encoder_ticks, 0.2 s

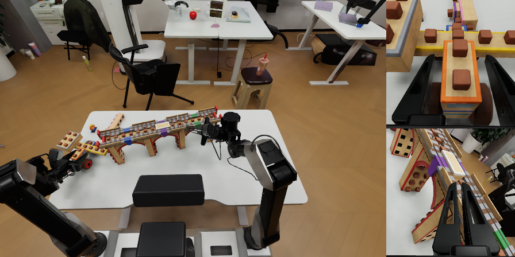R joints 19 111 -56 -46 54 -41, 375 -61 227, 28 96 -5, 80 -20 56, 5. L joints 42 115 -25 -58 -54 26, 359 458 79, 92 -29 -27, -29 -96 1, 53. Camera -86 -54 804, 62 -4 -78, -4 -100 1
2261,3313,1414,1519,2659,1577,5,2522,3357,1761,1384,1438,2342,53

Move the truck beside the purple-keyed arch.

2261,3313,1414,1519,2659,1577,5,2508,3369,1757,1362,1449,2330,53
